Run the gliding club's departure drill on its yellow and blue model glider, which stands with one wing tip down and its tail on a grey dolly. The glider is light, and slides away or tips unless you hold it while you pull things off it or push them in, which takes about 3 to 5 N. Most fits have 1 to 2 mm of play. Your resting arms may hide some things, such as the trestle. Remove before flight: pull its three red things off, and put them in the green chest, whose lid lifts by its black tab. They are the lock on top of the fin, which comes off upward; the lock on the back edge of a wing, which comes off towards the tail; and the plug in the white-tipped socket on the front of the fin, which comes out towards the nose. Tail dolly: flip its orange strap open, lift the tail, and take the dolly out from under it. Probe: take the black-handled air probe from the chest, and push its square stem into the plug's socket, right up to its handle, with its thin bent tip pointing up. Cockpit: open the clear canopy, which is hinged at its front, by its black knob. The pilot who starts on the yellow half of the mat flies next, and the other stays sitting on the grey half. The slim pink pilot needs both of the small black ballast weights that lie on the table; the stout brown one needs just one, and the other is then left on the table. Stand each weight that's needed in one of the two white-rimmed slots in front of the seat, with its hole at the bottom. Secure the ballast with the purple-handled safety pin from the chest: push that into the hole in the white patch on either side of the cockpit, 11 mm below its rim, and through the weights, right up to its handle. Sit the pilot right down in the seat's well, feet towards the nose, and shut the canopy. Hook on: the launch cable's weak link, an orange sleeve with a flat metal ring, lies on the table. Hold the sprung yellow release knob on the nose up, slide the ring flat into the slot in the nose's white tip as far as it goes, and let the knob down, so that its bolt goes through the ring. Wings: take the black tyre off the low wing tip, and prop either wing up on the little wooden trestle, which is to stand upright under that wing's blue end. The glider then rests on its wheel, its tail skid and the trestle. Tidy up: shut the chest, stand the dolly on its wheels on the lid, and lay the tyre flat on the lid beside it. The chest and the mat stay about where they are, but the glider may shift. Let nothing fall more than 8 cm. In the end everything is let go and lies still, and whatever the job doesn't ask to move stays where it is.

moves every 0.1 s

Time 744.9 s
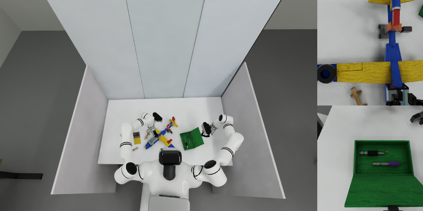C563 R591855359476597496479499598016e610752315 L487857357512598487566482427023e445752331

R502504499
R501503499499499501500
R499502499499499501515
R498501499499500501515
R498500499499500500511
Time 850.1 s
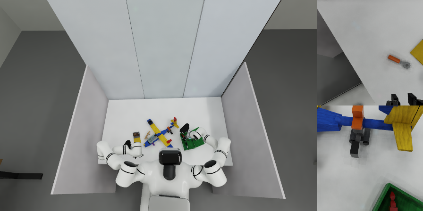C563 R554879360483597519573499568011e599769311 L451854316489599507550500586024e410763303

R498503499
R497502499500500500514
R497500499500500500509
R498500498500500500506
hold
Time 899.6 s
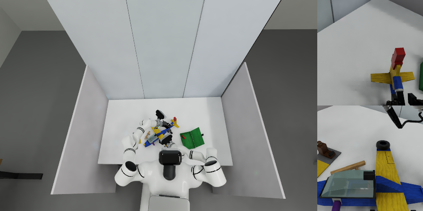C563 R503868355463577552580499559059e583786298 L518859383557579523558481421024e450776318

hold
hold
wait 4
R501498498
R501497497
R502498498
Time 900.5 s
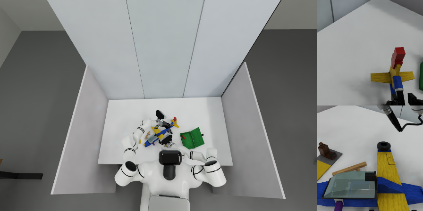C563 R503867354463577552580499559061e583786298 L518859383557579523558481421024e450776318

R504498498
R504498498
R504499497
R503499497
R503498498
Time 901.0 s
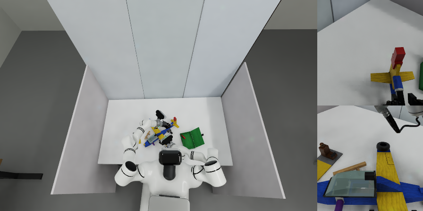C563 R504866353463577552580499560061e585785297 L518859383557579523558481421024e450776318

R503498498
R503499498
R503499498
R503499498 Le498496504
R503499497 Le498495504
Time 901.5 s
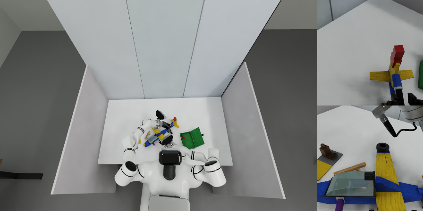C563 R504865353463577552580499559061e586785297 L518859382557579523558481421024e450775318

R503499497 L500499503
R503499497
R503499498
R502499499e502498504
R502500499
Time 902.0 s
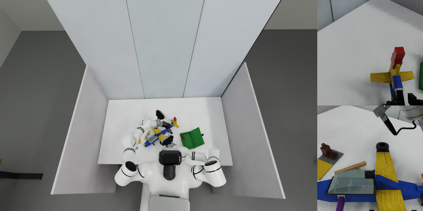C563 R505864352463577552581499559061e587785297 L519859383557579523558481421024e450775318

hold
hold
hold
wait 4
R501496497e502501496
R503488491e507503487
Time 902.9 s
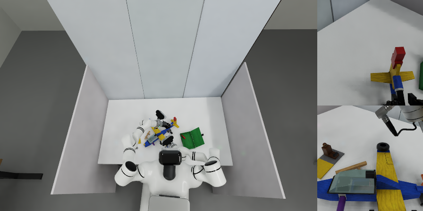C563 R505862350463577552580498560061e587785296 L518859383557579523558481421024e450775319

R507480486e511505476
R511475486e513506470
R514476488e511504471
R512484492e508502479
R507494496e504501490
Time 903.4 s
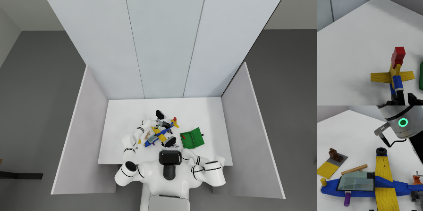C563 R509852345463577552580498560061e592787286 L518859383557579523558481421024e450775319

R503500499
hold
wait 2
L498498499500500500507
L497496499500500500507
L496495498500500500516
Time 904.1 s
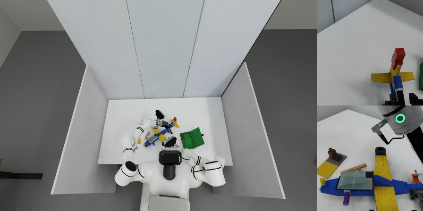C563 R510852345463577552580499559061e592787285 L518858383557579524558481421032e448775318

L495495497500500500513
L494494497500501501518
L494494497500501501512
L497496498500500500509
L498499498
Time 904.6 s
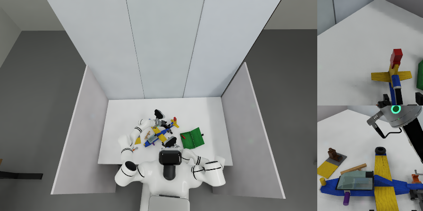C563 R510852345463577552580499559061e592787285 L516855382557579524558482421054e444774318

L499500498
L499501498
L499501498
hold
hold
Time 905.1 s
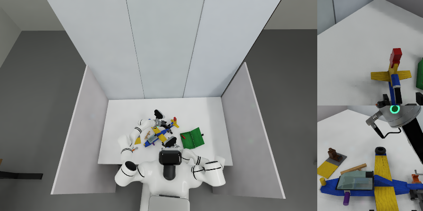C563 R510852345463577552580499559061e592787285 L516855382557579523558481421055e443774317

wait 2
L491507490497502504500e497499500
L467520468491504512500e488497499
L445529453486504518500e480496497
L448524461489503516500e483496497
L475510483496502508500e492498498
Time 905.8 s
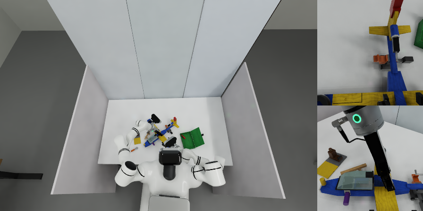C563 R510852345463577552580499559061e592787285 L497864366539592507559481421055e438773317

L496501497
hold
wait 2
L503501501
L505502503
L508503505
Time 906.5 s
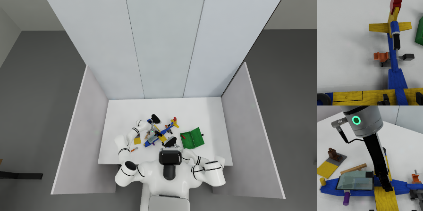C563 R510852345463577552580499559061e592787285 L497865367538592507558482421055e439773317

L510503506
L508502504
L507501503
L507502504
L508502504
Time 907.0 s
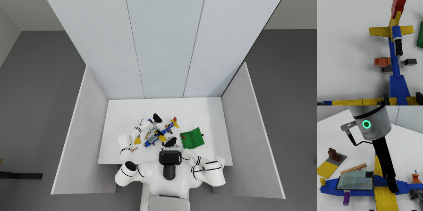C563 R510852345463577552580499559061e592787285 L501867369538592507558482421055e443773319

L506501503
L505501502
L505502502
L506503502
L506502503
